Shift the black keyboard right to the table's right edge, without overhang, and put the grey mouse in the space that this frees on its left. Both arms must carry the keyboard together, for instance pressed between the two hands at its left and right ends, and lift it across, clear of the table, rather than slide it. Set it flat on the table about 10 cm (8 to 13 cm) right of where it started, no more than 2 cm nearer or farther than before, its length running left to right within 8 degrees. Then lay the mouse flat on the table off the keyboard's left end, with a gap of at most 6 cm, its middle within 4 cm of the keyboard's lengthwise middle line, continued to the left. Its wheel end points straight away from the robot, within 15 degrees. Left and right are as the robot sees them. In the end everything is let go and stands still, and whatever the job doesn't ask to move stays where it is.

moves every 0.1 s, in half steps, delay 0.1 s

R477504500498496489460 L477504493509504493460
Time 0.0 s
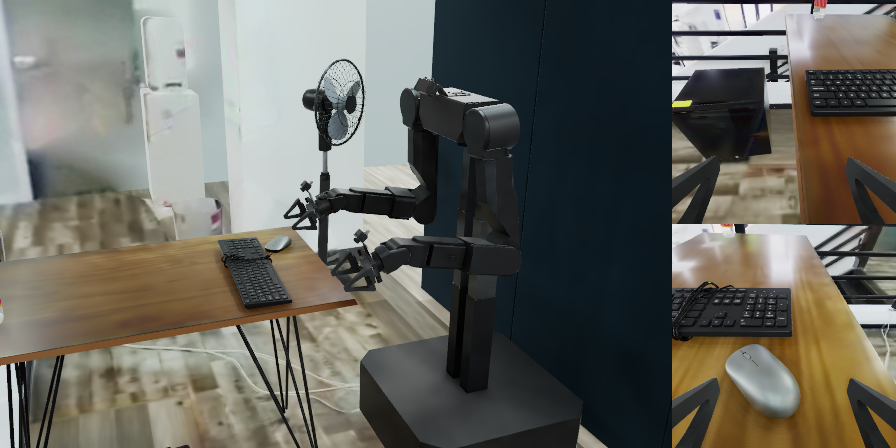C520 R463683748412536470467498594099e571680798 L503683636412535468466501594099e619680667

R451508499496492475460 L455510489517508483460
R423498505496494475460 L432498477520508482460
R417494511496494475460 L430500470520510482460
R427510507496492471460 L437510468520510480460
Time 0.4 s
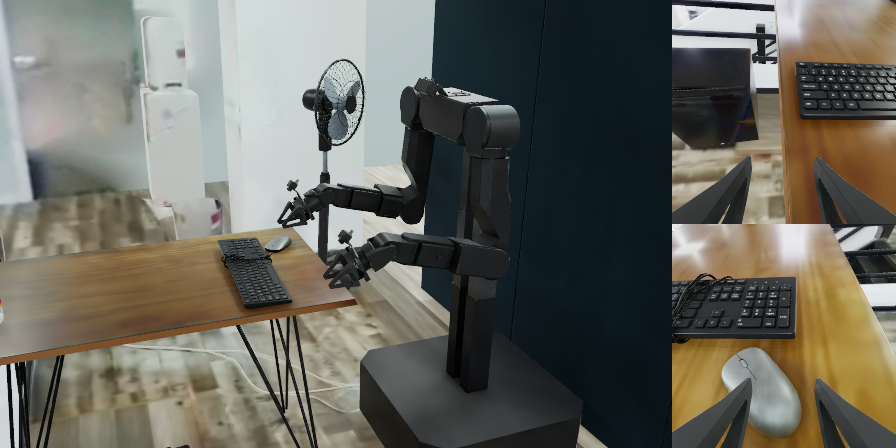C520 R456684747420548465462505592048e562680798 L496684636415547477471493595049e611680663

R427514511496494471468 L440518467520508475468
R426512511495494468488 L438514466519506477487
R428512509496494471500 L437512470520508480500
R449508511498498482500 L462512477514504486500
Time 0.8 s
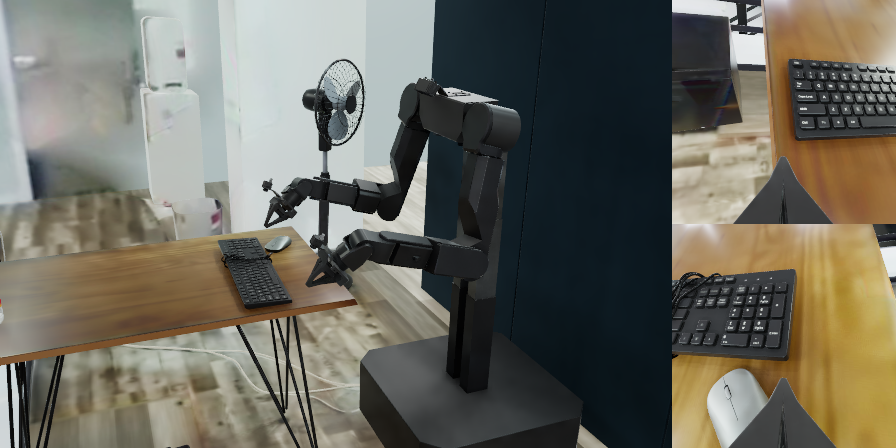C520 R442686746437564456457519589000e543675798 L482685633423563494477481595000e593677654

R460512511498498482500 L471516476509502486500
R466516504497496480500 L472518483512504485500
R458512510498498482500 L466510477514504486500
R464498506498498489500 L472500479510504491500
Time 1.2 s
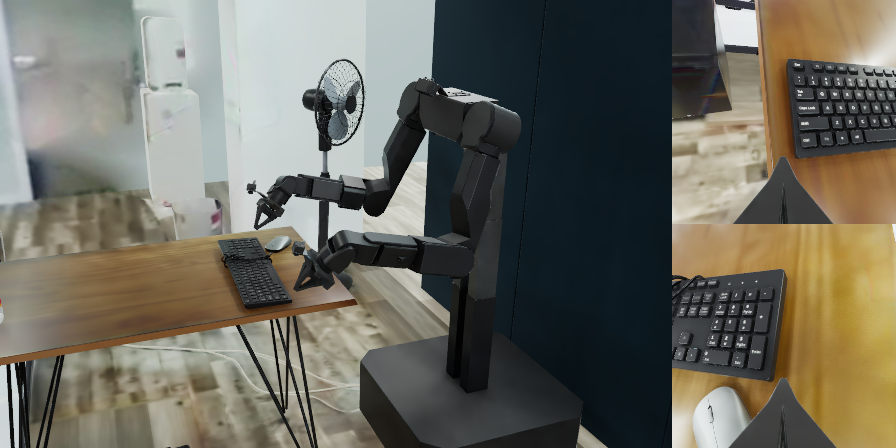C520 R435687747447571453457525587000e532671797 L475686631429570503478474594000e583673650

R473504505500500489500 L482508480507502492500
R480510503498498489500 L489514485507502492500
R480506501497498490500 L488510487505502491500
R479502505499500491500 L487504484505500493500
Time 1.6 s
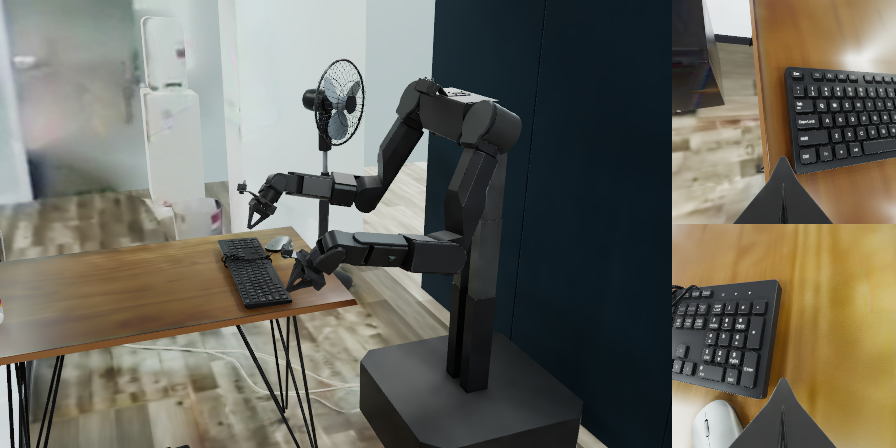C520 R430688747453574452458529586000e526668796 L471687630432573508479470593000e577670647

R482502504499498491500 L484502485507502494500
R480502501498498493500 L488506487507502494500
R486502503 L492506486
R492502504 L498506489
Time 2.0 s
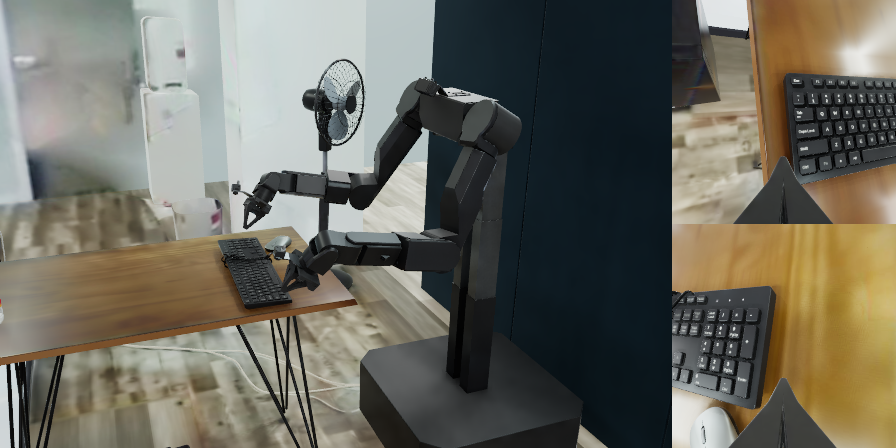C520 R427688747456575451458532585000e522665796 L468687629435575512480468593000e573667645

L501504492
L501502492
L501500492
L501500492
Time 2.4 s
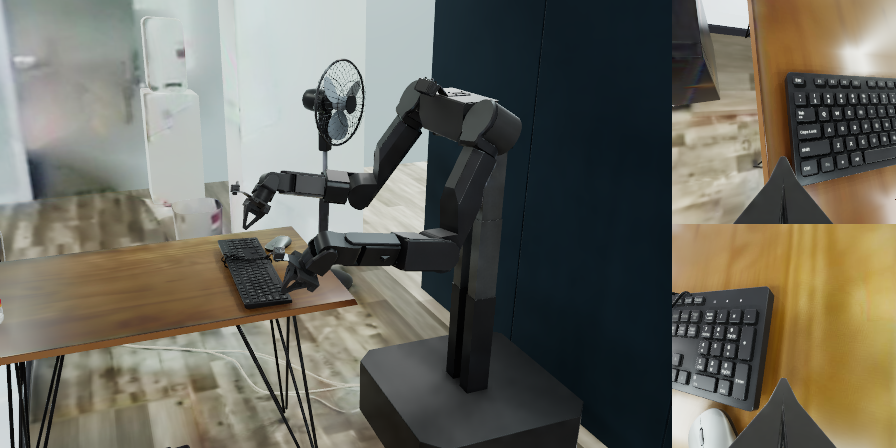C520 R427688748457576451458532585000e521665796 L468688629435575512480468592000e573667645

L501500492
L500500496
hold
hold
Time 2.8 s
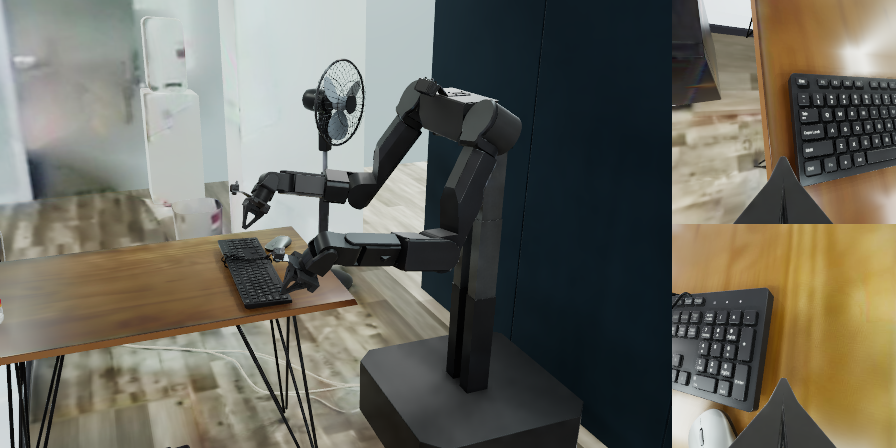C520 R426688748457576450458532585000e520664796 L468688628436576512479468592000e573666644

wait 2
R483508487 L482512497
R466518477 L463524495
R452528467501498496500 L449538494
R450536462 L444548496
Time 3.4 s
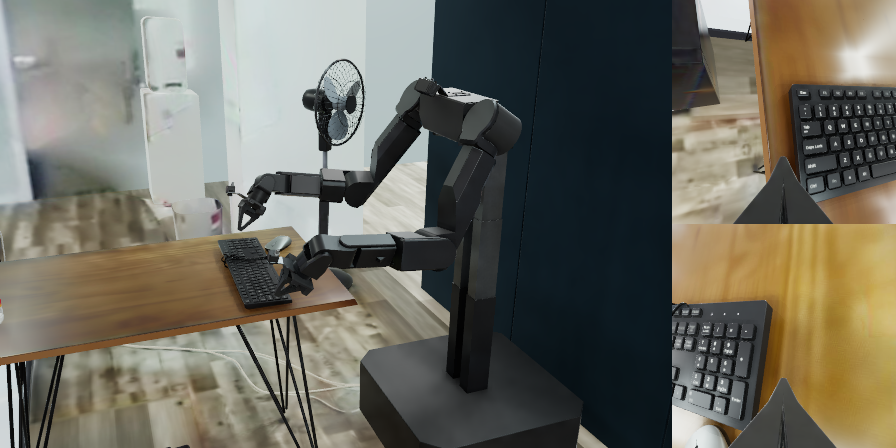C520 R423689746456575450458533585000e518663795 L464689627434575512480467592000e570665643

R471544468 L464552504501498492500
R495548473500498494500 L482550515503500493500
R510542474 L491540529
R515538476502498494500 L493530529
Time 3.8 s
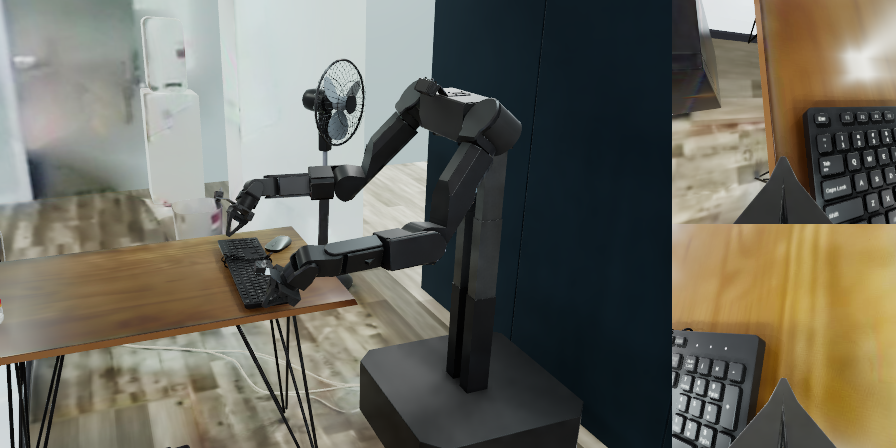C520 R414694742457575450458533585000e509656791 L456696625435575511478468592000e563659641

R517524472 L490514533
R516516470 L490510533
R516512470 L490506533
R514510469 L491508531
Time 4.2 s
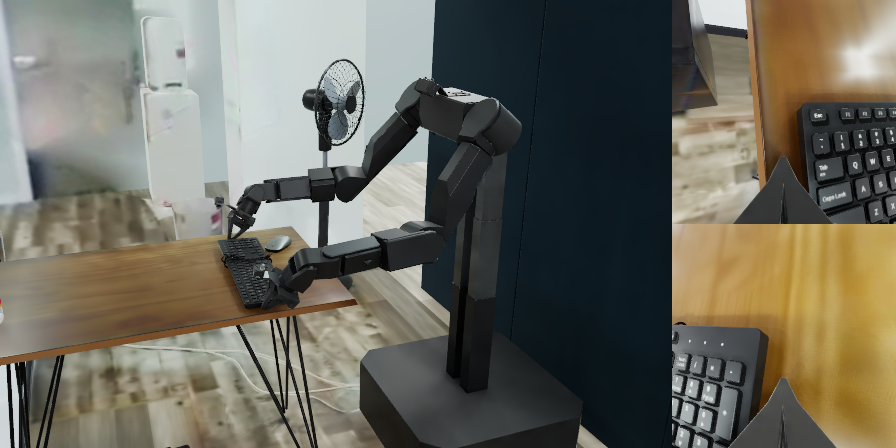C520 R415696739458576450458533585000e509657789 L455699628436576512478468592000e562659643

R518510464 L488506538
R520510458 L487506546
R523508451 L485504552
R526510448 L483502558
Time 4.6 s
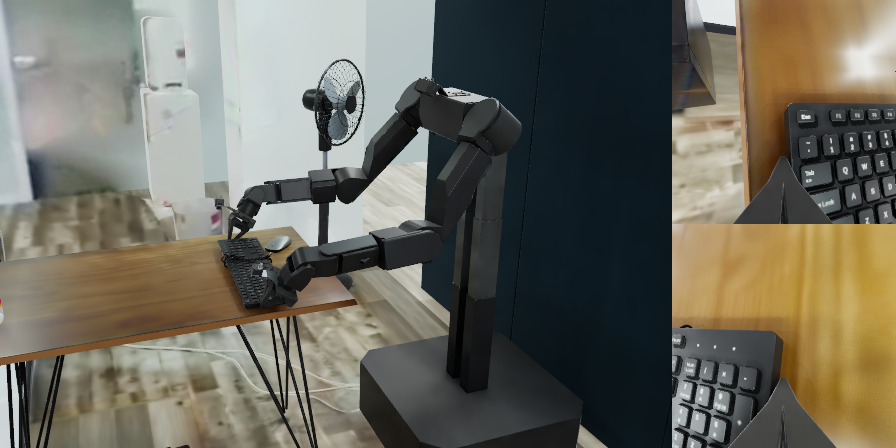C520 R416697736457576451460532586000e510658787 L454699630436576510477468592000e561660644

R527504444 L483498562
R529498440498492499500 L484492566502506501500
R528476442497492501500 L484472566503508503500
R524456441496490500500 L482450566502510505500
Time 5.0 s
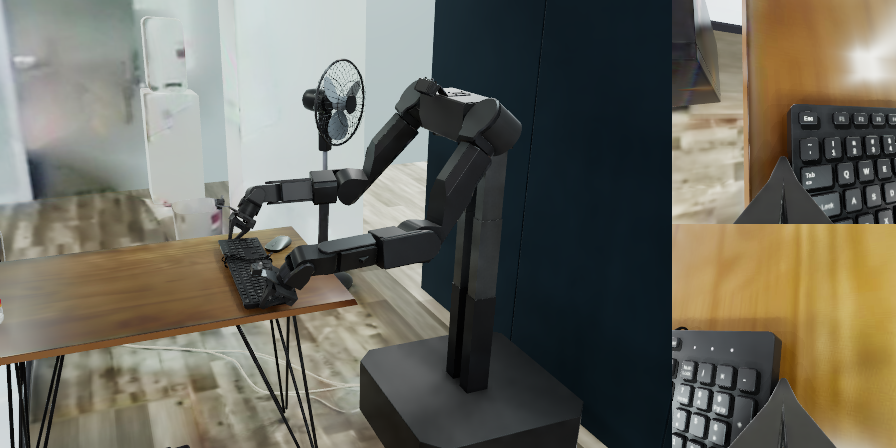C520 R417697736457578454463530588000e511659786 L454699630438578508473470591000e560660645

R519432439494490504500 L477428562504510508500
R515420437492490505500 L474414563503510510500
R511436436491490507500 L474438563502510511500
R509462435489492507500 L471458562504510512500
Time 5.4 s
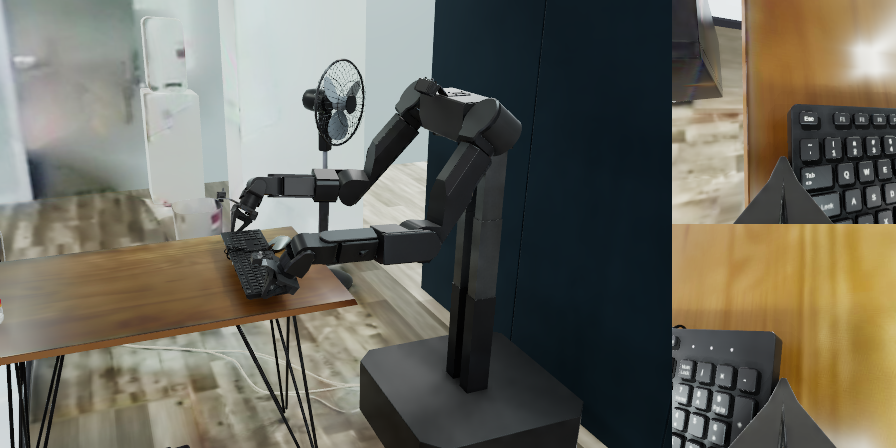C520 R418689737458579456463529588000e511659787 L455691630440579508473471592000e560660646

R513478437490492503500 L474478563505510508500
R515482437490490503500 L474480563504508508500
R515482437492490504500 L476480564504508508500
R514482439492490504500 L476480564504510508500
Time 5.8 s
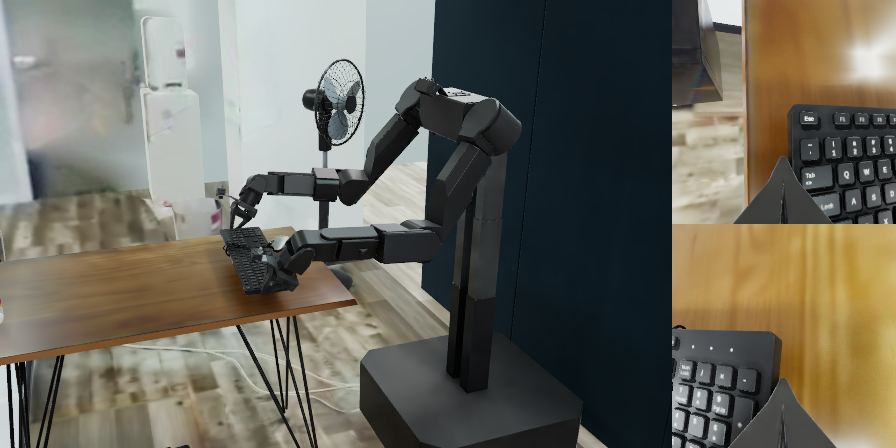C520 R418688737458579455462529588000e511659787 L455690630439579507473470592000e560660646

R514482439490492503500 L476480564504510508500
R514482439492492504500 L476480564504510508500
R507482460492490504500 L466478585504510508500
R496484483492490504500 L457474608504510508500
R483486511493492502500 L444470637505512508500
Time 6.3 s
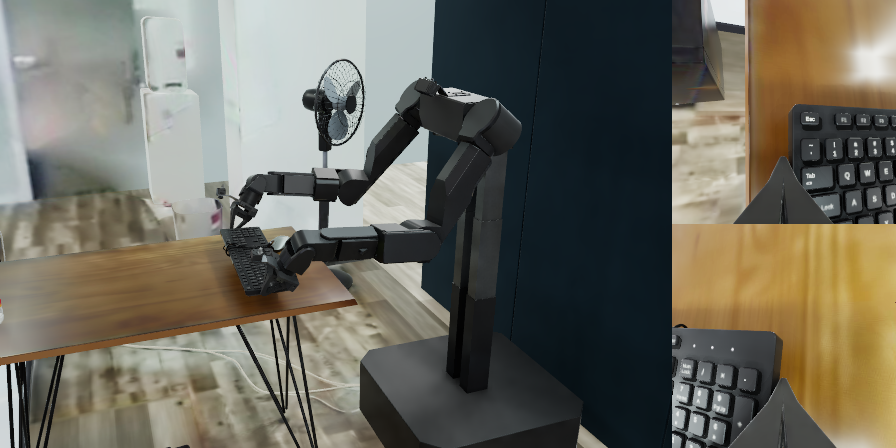C520 R418688737458578454461530587000e511659787 L454690631439579506471471591000e560660647

R475486527494494500500 L438466654505514510500
R482486508493494502500 L443464635505514510500
R485492501493494502500 L446462627505512510500
R487496501493490502500 L444466626503510510500
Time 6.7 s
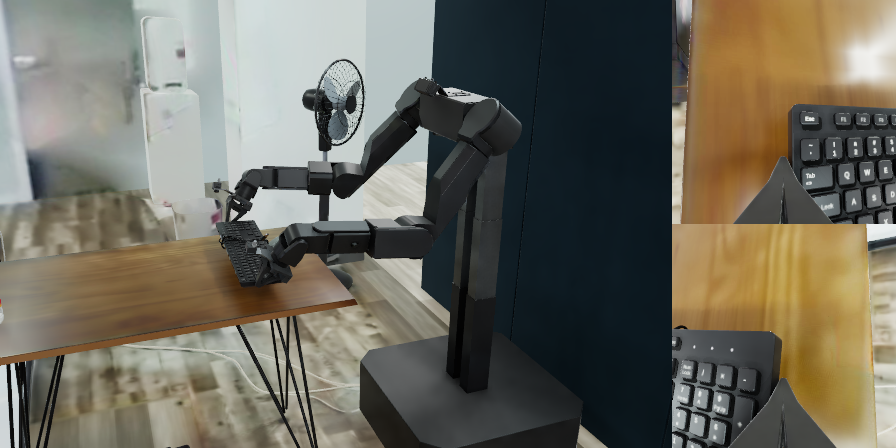C520 R412687750457578454461530587000e508654794 L449690643439579507472470591000e556661653

R487496500494492500500 L450472627504514508500e463488542
R489510496494496500500 L456494624504514506500e467488537
R495524474493492502500 L463510604502514505500
R504524461494490498500 L474512591506512502500
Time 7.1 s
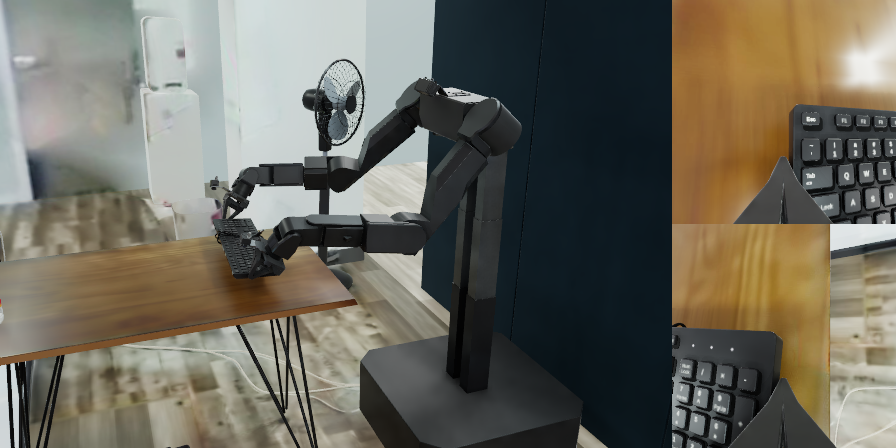C520 R408688759457577454461530587000e505650798 L444689652437577505472471592000e552659656

R507524460496492499500 L477512590507512503500
R502516454495492502500 L475504585508512507500
R506516451497490501500 L478506581507512505500
R506512451497490501500 L478500581507512505500e485494518
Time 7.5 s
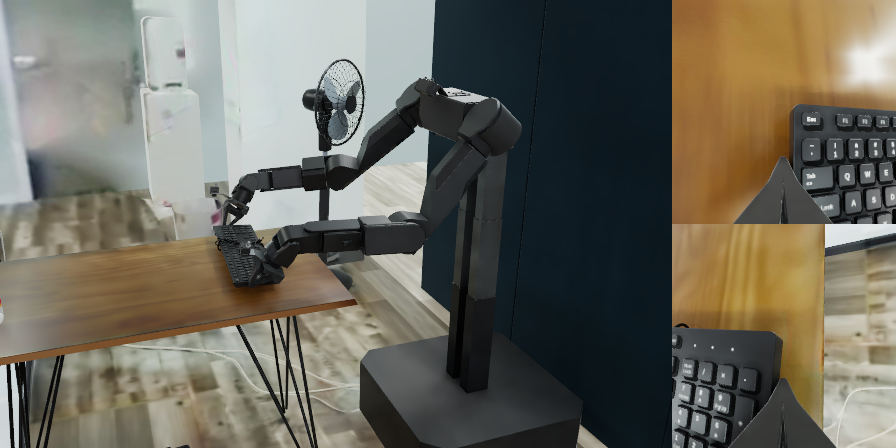C520 R408694760458578453462531587000e504649799 L443696653438578505472471592000e551659657

R504508450497492501500 L476494581506512507500e484492515
R506506445495490502500 L476490574502514507500
R508506439495490502500 L478490569506512507500
R510510440496490500500 L480494570507510505500
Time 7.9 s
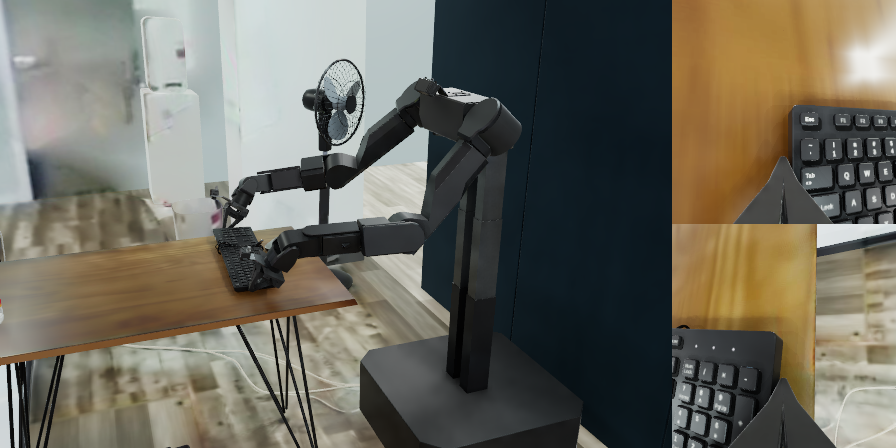C520 R407697762457578454462531587000e503648799 L443699655437578506473471592000e551658656

R512516440496490500500 L480498570505510504500
R512512438496490499500 L482496572505510504500
R515512442496490499500 L485496574506510502500
R515510442496490499500 L485494574507510503500e489498519
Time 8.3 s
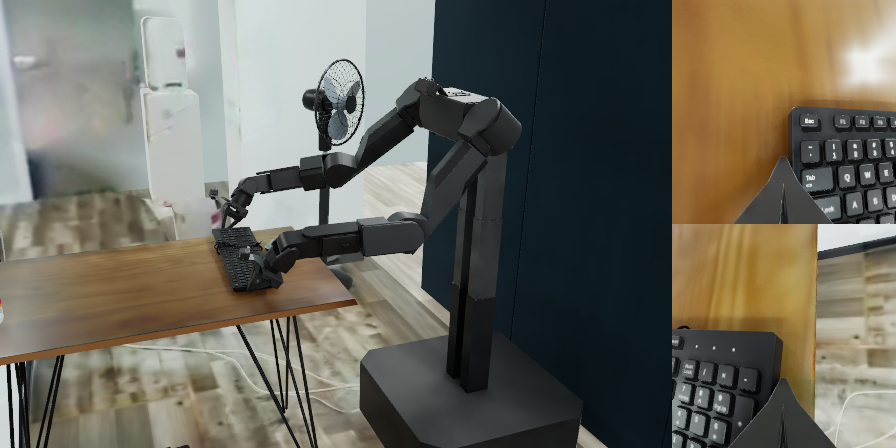C520 R406697761456577453461531587000e503647799 L442699655436577506473471592000e551658655

R515512442496490499500 L485494574507510503500e489498519
R515512442496490499500 L485494574503514503500
R517512442496490499500 L485494574503512503500
R517512442498490499500 L485494574506512502500
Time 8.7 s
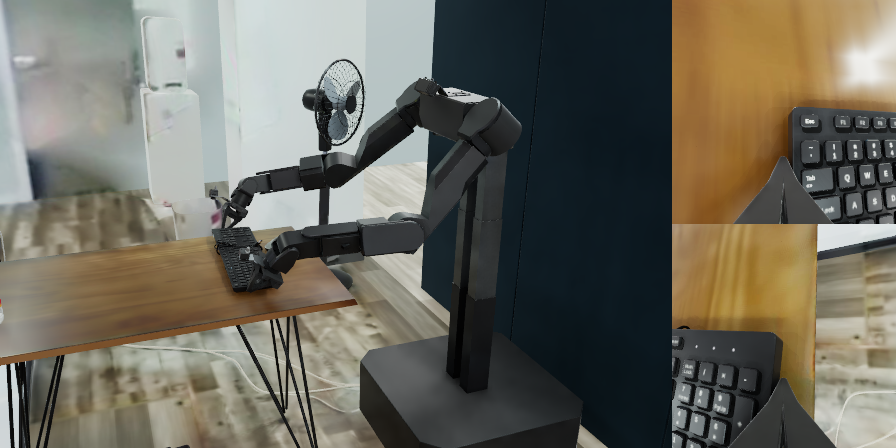C520 R406697761456577453461531587000e503647799 L442699655436577506473470591000e551657654

R517512442498490499500 L487494574506512502500
R518512441497490497500 L488494572506510502500
R510512461497490497500 L495494554505510504500
R503512480496490499500 L500492534505512504500
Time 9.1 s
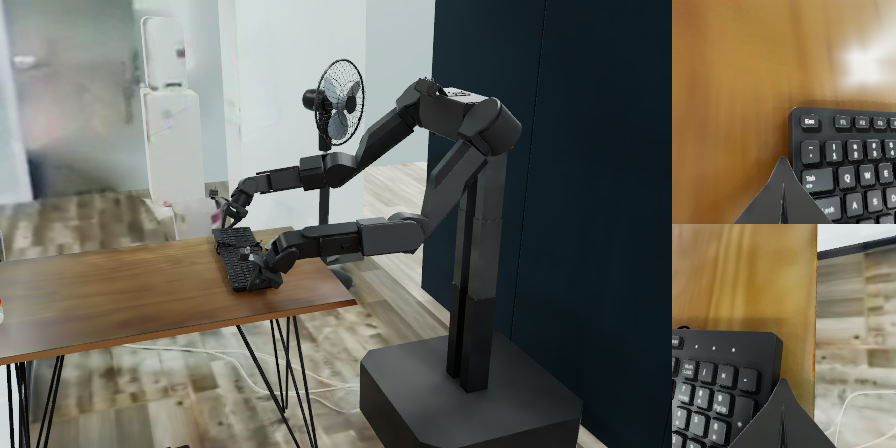C520 R406697761456576453461531587000e502646799 L442699655436577506473470592000e551657654

R496506499499492497500 L510490512506510502500
R492502521 L514486490504506501500
R501470526510488497500 L525450490496500494500
R509438527518480498500 L536420496490496486500
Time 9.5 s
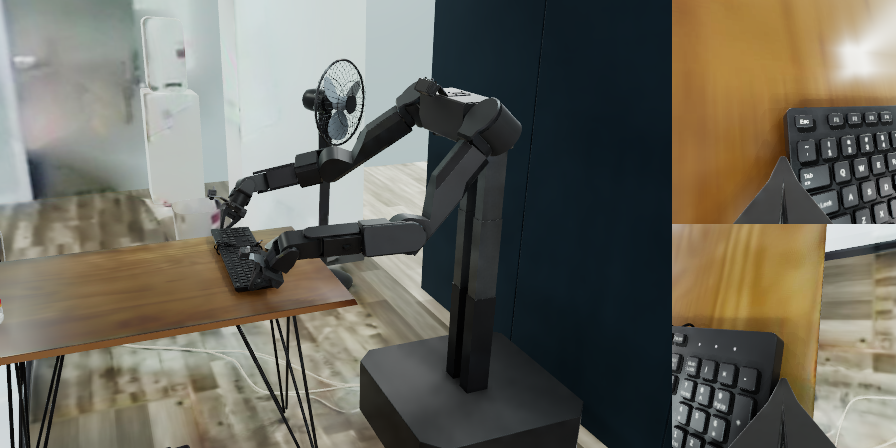C520 R406696762461577450457533584000e499642800 L444698654439579511476469592000e552657652

R514424507515478506540 L543422505488500491540
R525438490513480505540 L555450506489502494540
R539458482514480503540 L577482495490500488540
R526478486507488503540 L555500495494498493540
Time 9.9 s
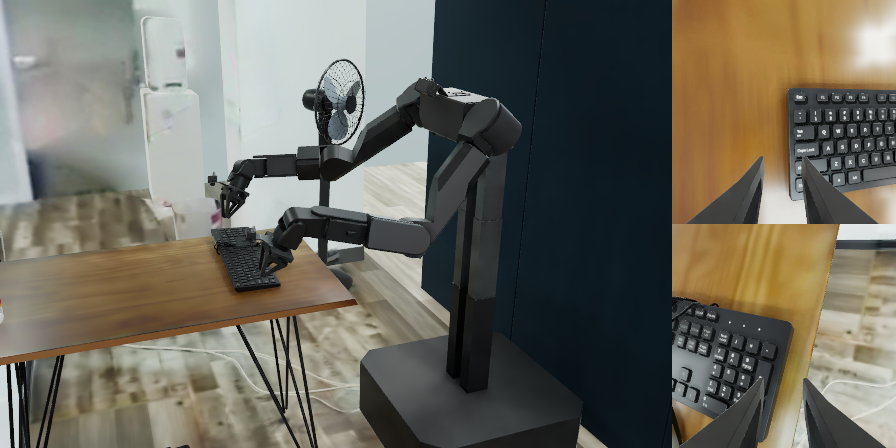C520 R410684764469583454445523580036e501642803 L454685653449586505472477593036e555659650

R529490479505488504540 L546494498493500497540
R547504471510484502532 L563496498493500489533e538514478
R561512463513480500515 L580502492492500488517e551514468
R544510467508486501505 L557504491492500493506
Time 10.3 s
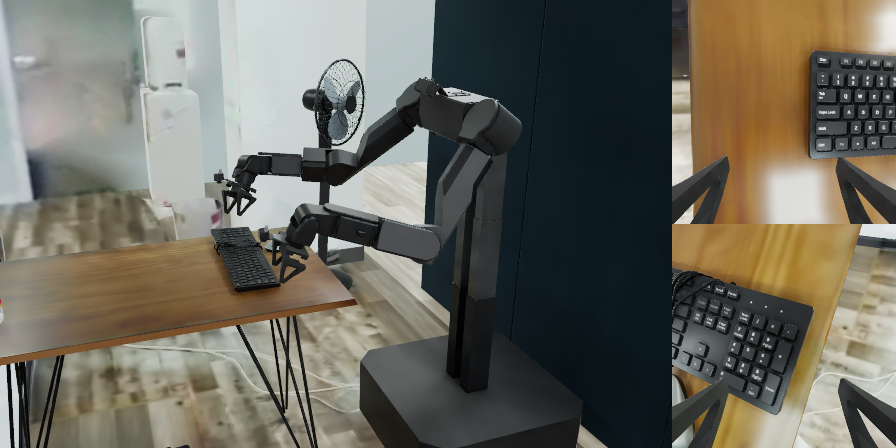C520 R417682763473587458438517577087e504646804 L465685650456590501469484594086e561662647

R541506458506484502500 L554502499494500493500
R552508458511480500500e519516507 L564498505493500489500
R564516454511478498500e521518512 L581500496490500486500e547506466
R547516473511484500500 L558504494493500491500e537496463
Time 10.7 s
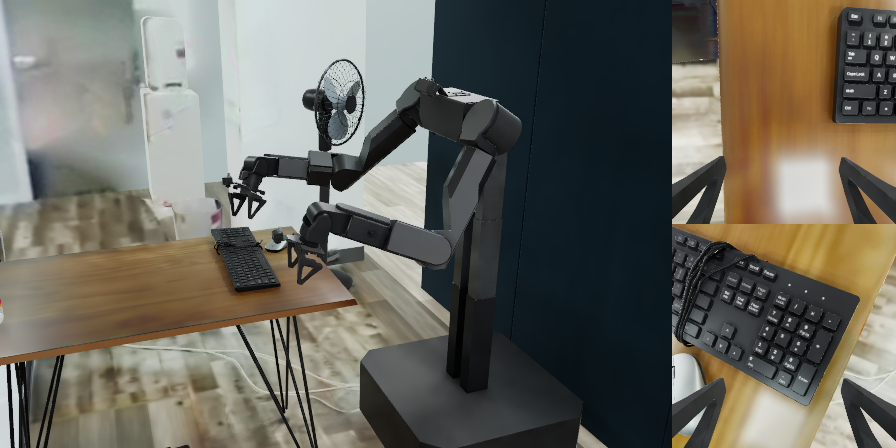C520 R425682756478589461430513570089e508650805 L477685648464593496466491594089e568662641

R546508479510486502500 L553498494492502493500
R557508474515482501500 L566500501493500489500
R563512464515478501500e513502522 L565490486485504490500
R566514461513478499500e506496524 L528476489492506499500e502442437
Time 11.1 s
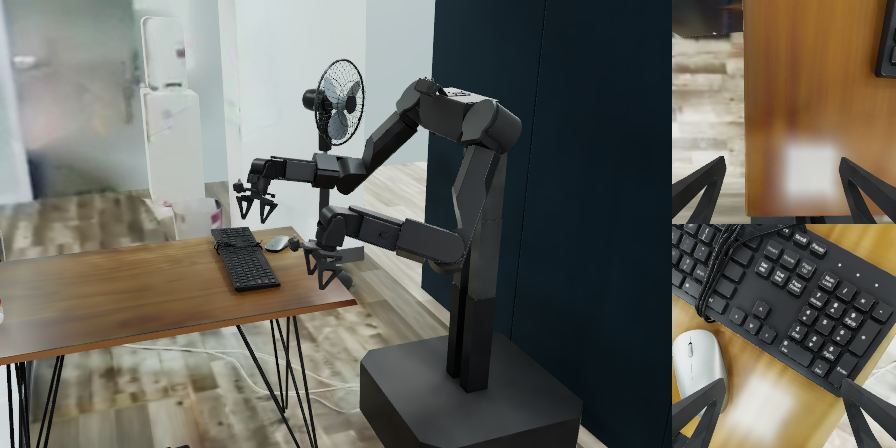C520 R435684751483593466423508563089e510652806 L490688646475596492463498593089e573656628

R563510474519478501500 L502480511499508504500e490464471
R557508474513482500500 L496488518499506504500
R543510476506486500500e500490517 L499492515
R536510477506488500500e492480522 L499492508
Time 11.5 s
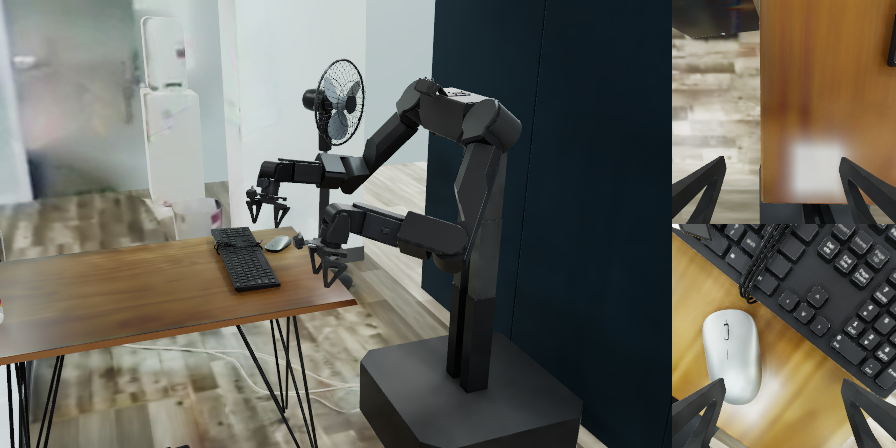C520 R445685746487595473416504553089e511652809 L492686645476596490464500593089e573648620

R530508494512488502500 L499492508e488468481
R524498488506490502500 L500494506e486460475
R522496481504492501500e488480510 L498490493493502502500
R522502482504492500500e484472515
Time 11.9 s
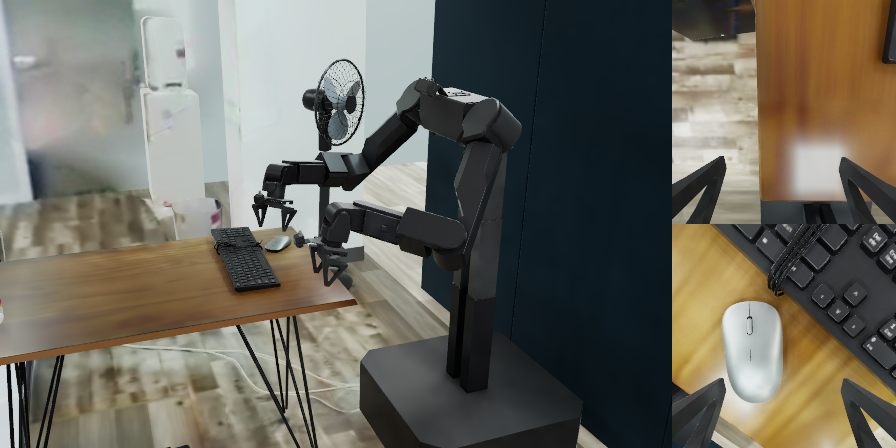C520 R451687743490597477413502549090e510649811 L492686645475596490465501594089e571644618

R517498494507490503500 L502504507e487472484
R512494490501494503500 L502504507e484462481
R516498487502494501500e488478510 L501498496
R518502487502494501500e482470513 L501498492
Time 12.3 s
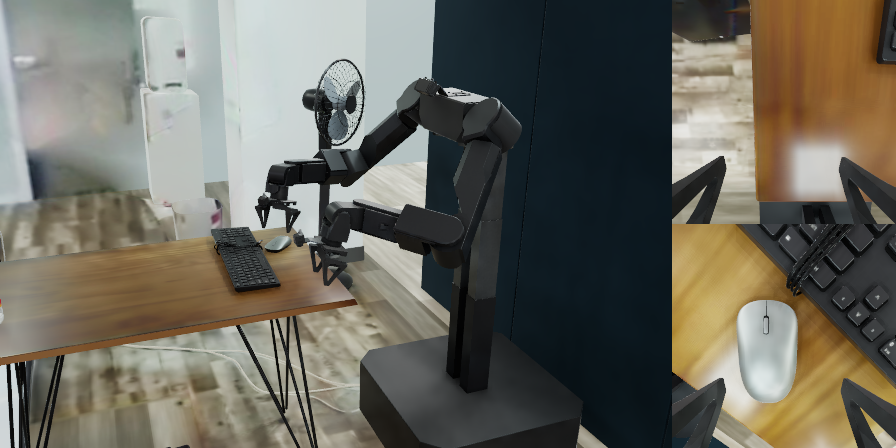C520 R454688742491597479411501545090e508646813 L492686647474596490466501594089e570641616

R509496499505494504500 L503502499
R503494497 Le492476488
R505496491 Le492478488
R505498493 L500496496
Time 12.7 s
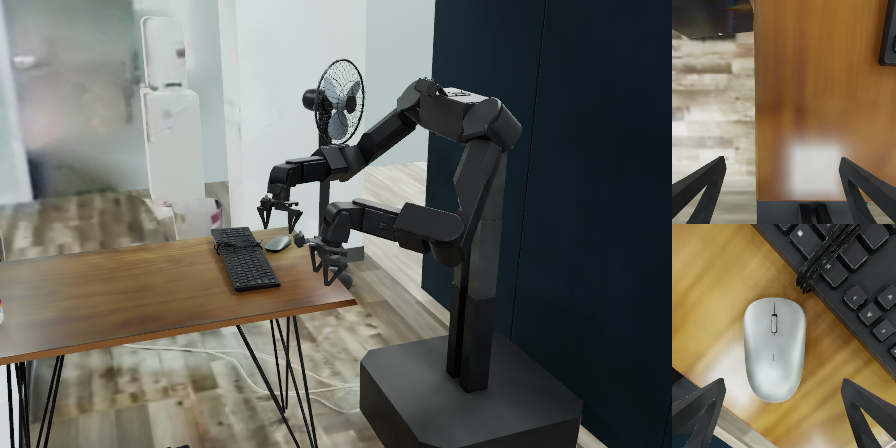C520 R455688742491598481410500544090e506642815 L492686646474596491465500594089e569639615

R503498493
R503498493 L501504503
R502498494 L501504503
R502498494
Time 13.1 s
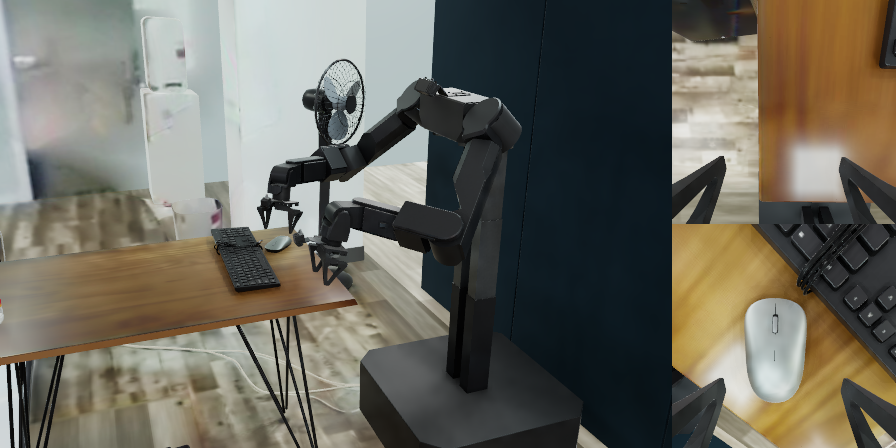C520 R455688742490598481410500543090e506642815 L492685646474596490465500594089e569638615

R501500496
hold
hold
hold
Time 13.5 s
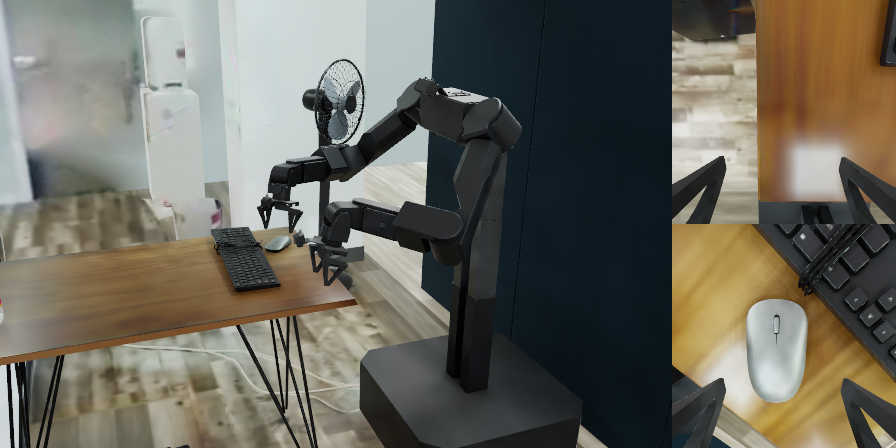C520 R455687741490598480410500543090e506642814 L492686646474596490465500594089e569638615

hold
R499520480
R496540460
R499552463
R500552487e487494484
R496544509e489484500
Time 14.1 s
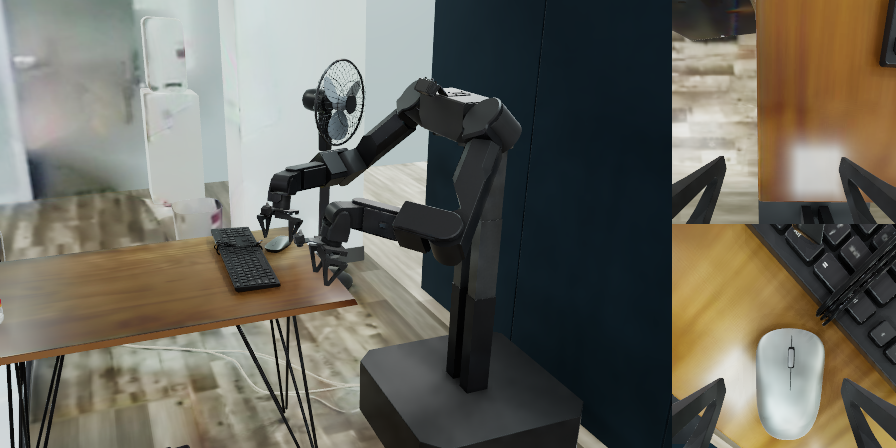C520 R455694734490597478409500542090e505644810 L492686646474596490465500594089e569638615

R495534519505502498500
R490520515
R493516512
R496512509
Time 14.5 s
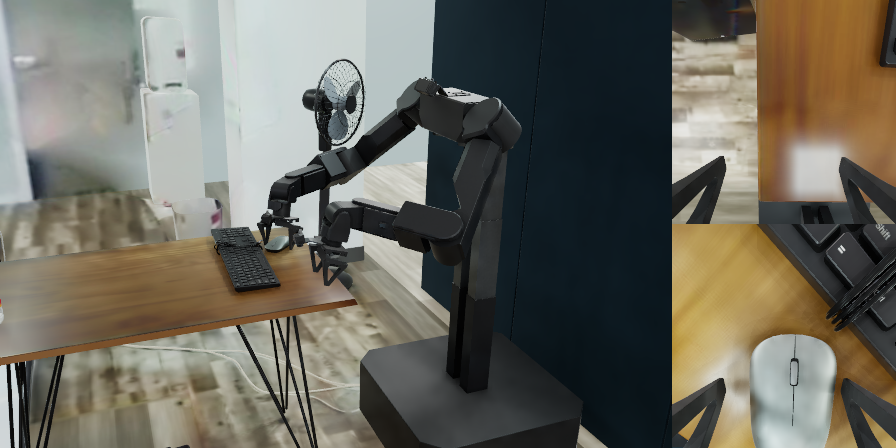C520 R455699734490597479409500542090e504643809 L492686646474596490465500594089e569638615

R497510507e492488504
R497508507e492488504
R496506511
R498506512503504499463
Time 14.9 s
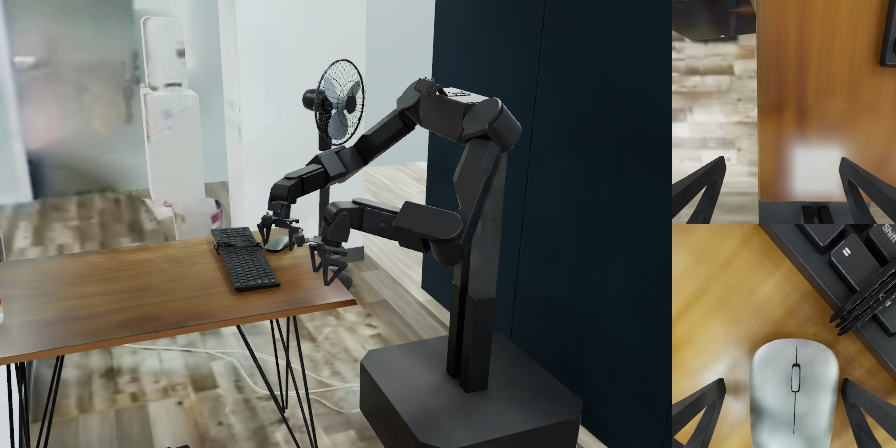C520 R455700734490597479409500541090e503642809 L492686646474596490465500594089e569638615

R497506514503504499463
R496504511503502499477
R496502509503502499494
R496504509503502499494
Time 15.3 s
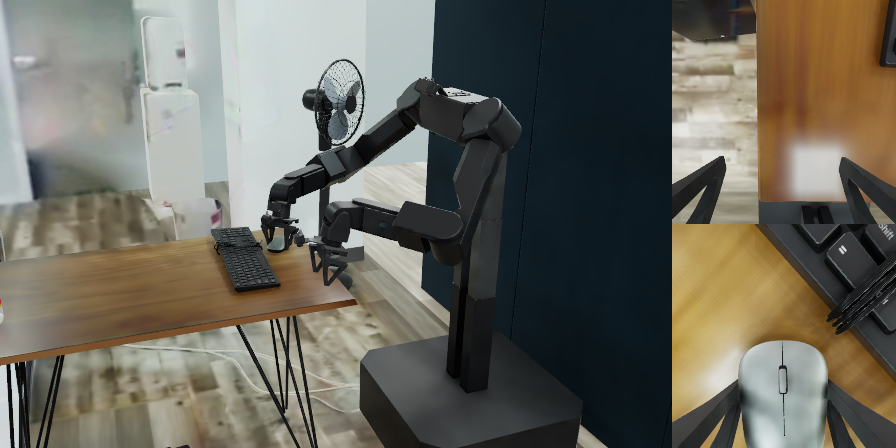C520 R455700734490597479409500542060e503642809 L492686646474596490465500594089e569638615

R499504508503502499493
R499490508
R500474506
R500456500497500501480
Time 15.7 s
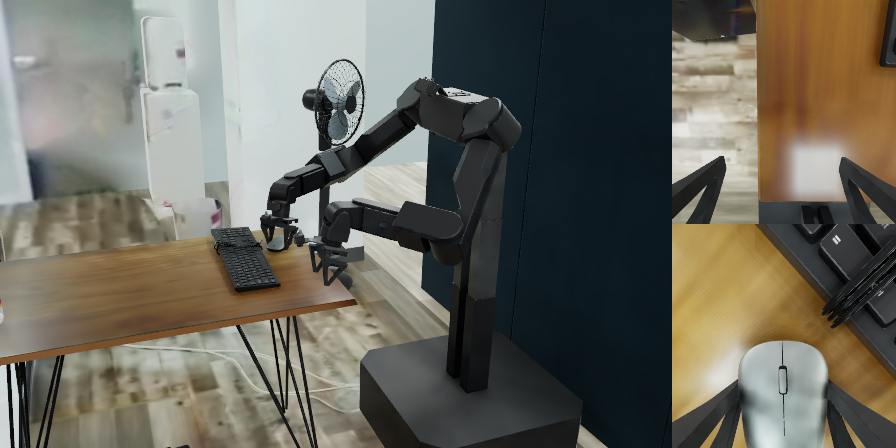C520 R455700735491598480410500543060e503642810 L492686646474596490465500594089e569638615

R498440489495498502490
R498446478494496504490e485474505
R494464476493496506490e487478501
R501484485497494503490
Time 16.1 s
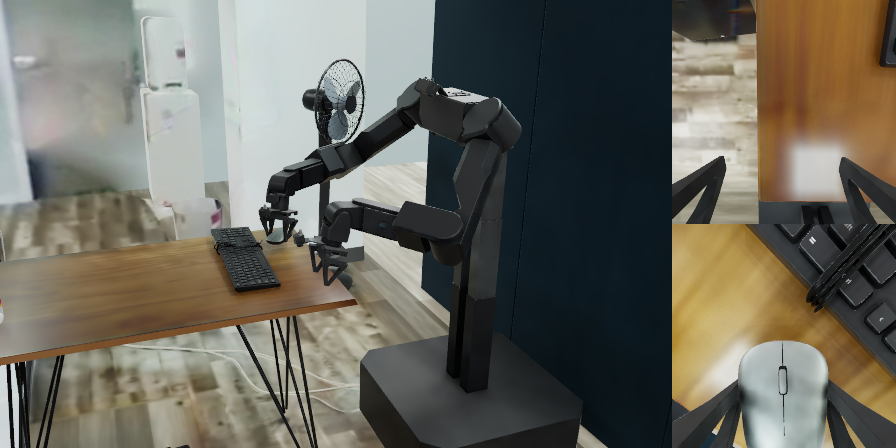C520 R454693737491598482411500545060e502639812 L492686646474596490465500594089e569638615

R507492488
R507492488
R505492487
R504492489
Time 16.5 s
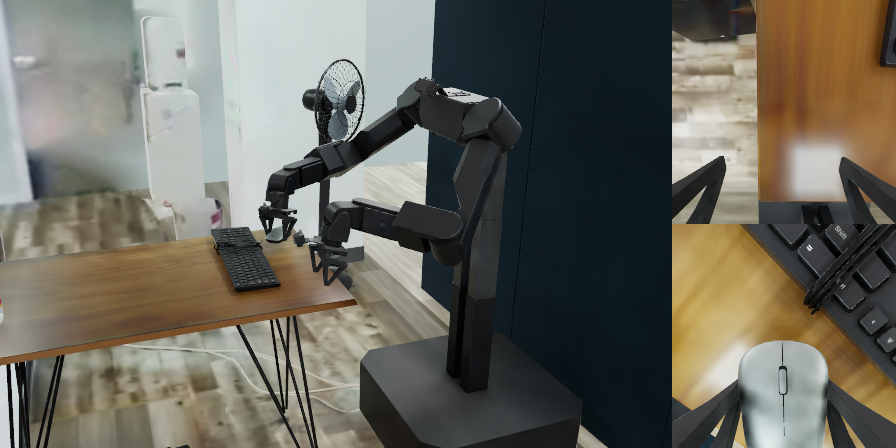C520 R454693737491598481410500544060e501637812 L492686646474596490465500594089e569638615

R504494491
R503496493
R500498494
R500498496
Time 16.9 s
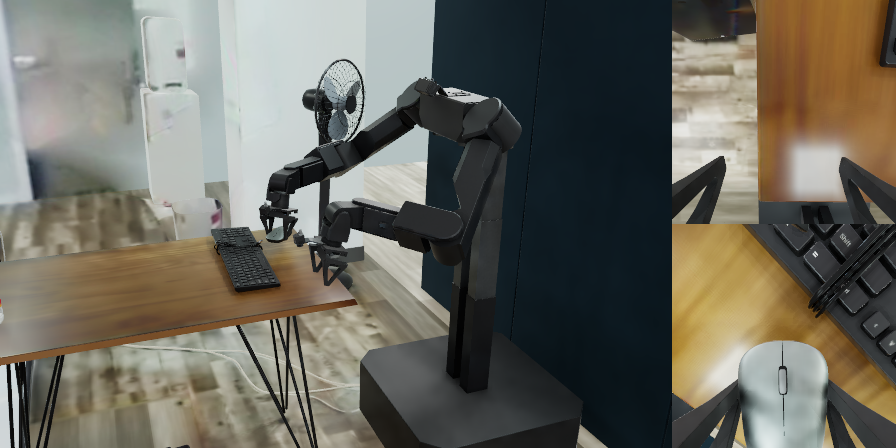C520 R454692736491598481410500543060e501637812 L492686646474596490465500594089e569638615

hold
R509496476500512500490
R520496452500524500490
R538496420497522501490
R548498411496522500490e495526445
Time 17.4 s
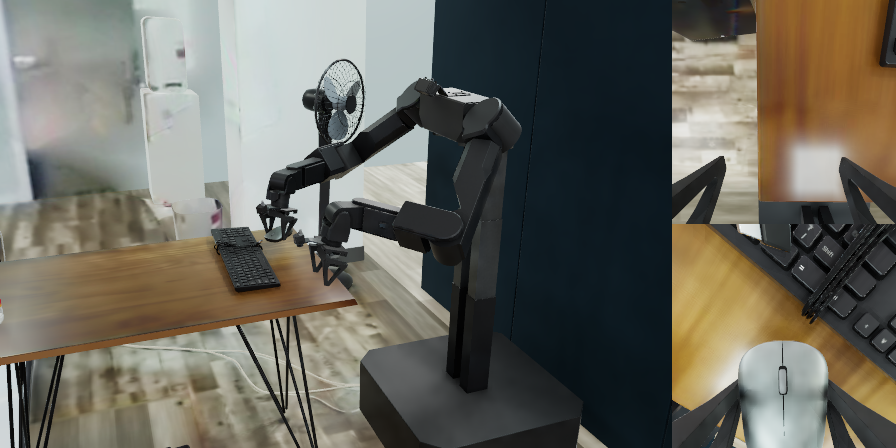C520 R455690732488598483417499555060e501639809 L492686646474596490465500594089e569638615

R542504434498516499490e491510456
R536504443502516501490
R525492433499526502490
R529490428497516501490
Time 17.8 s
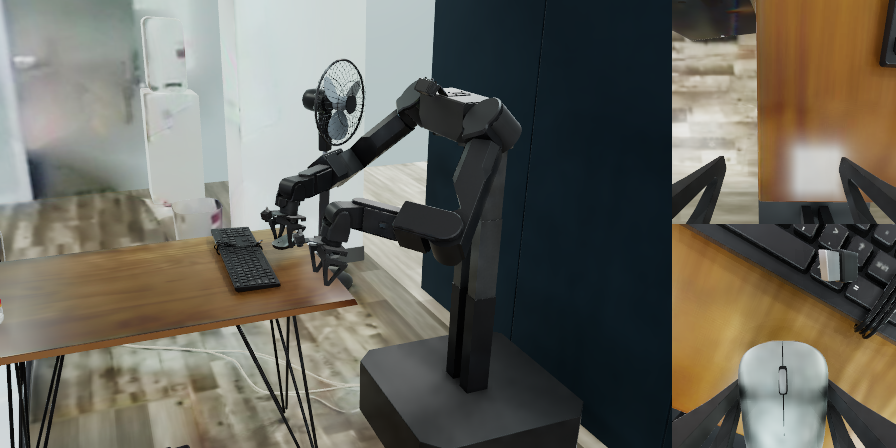C520 R461692721485598485429500570060e500643799 L492686646474596490465500594089e569638615

R532496426497516501490e485500437
R526498435499526502490e483492432
R522494440501518503490
R528496431499518502490
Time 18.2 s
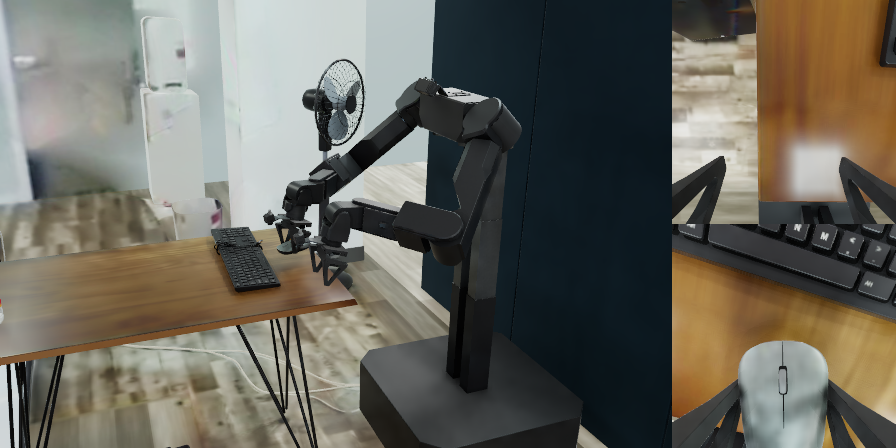C520 R466691710483598487441500581060e498644789 L492686646474596490465500594089e569638615

R527504433502526501490
R524504443502520501490e489484427
R521508444500516500490e487476433
R509508459503516503490
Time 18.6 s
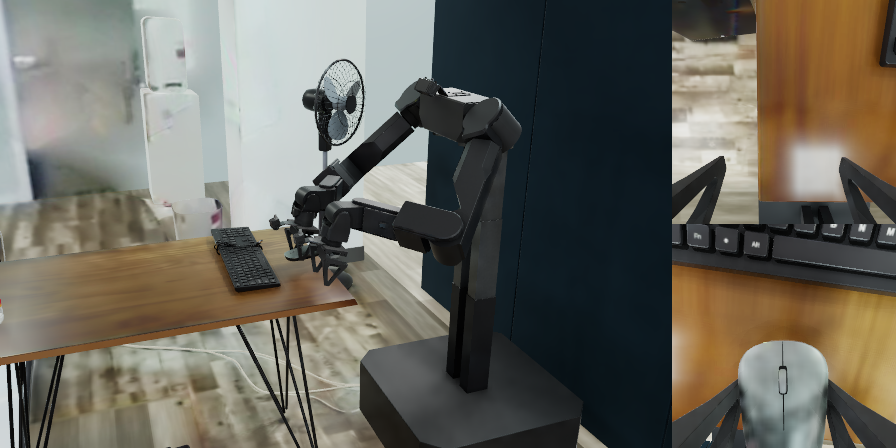C520 R473691695482598489456502590060e498645772 L492686646474596490465500594089e569638615

R510516461504516501490
R517516466502510501490
R506520483e496490475
R498528499e493488491
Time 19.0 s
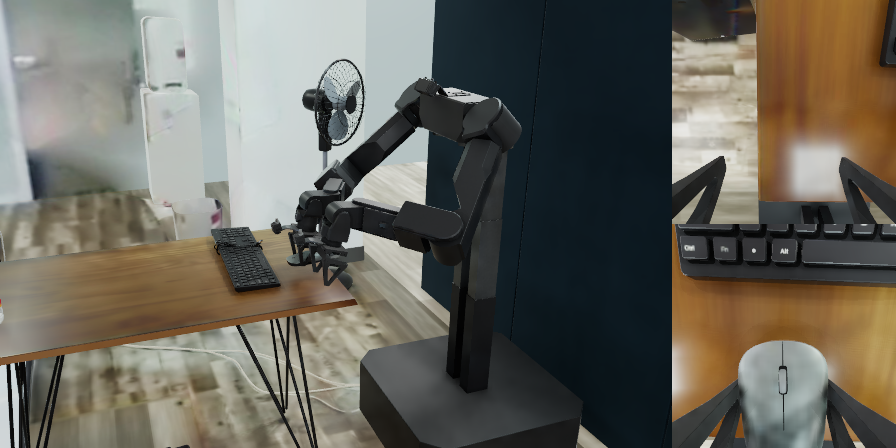C520 R475692688480598490464502593060e498644764 L492686646474596490465500594089e569638615

R494522504
R490516505
R497518503
R501522503
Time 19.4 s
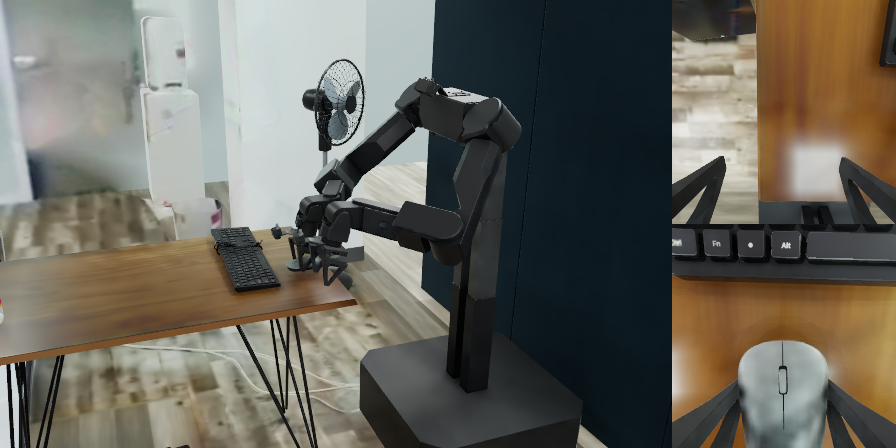C520 R475696688479597491464501593060e498643762 L492686646474596490465500594089e569638615

R502522501e500496496
R507522498e498496495
R504512501
R496500500
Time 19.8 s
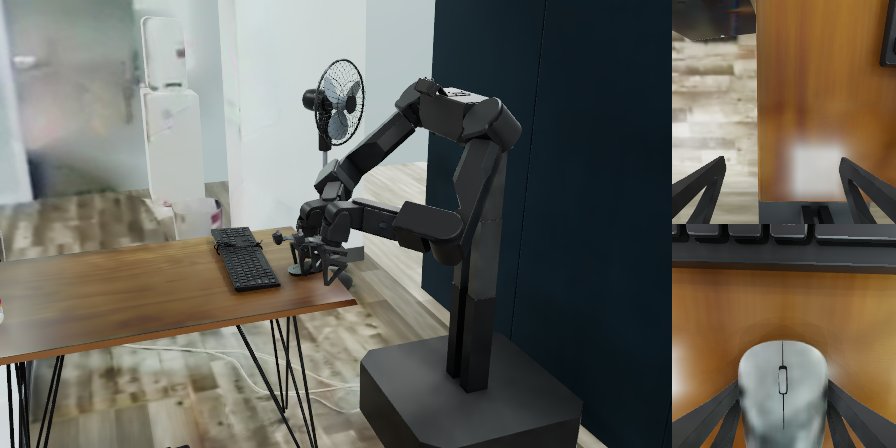C520 R476700688481598491464501593060e498643762 L492686646474596490465500594089e569638615

R496498499
R496498499
R496498499
R496498499
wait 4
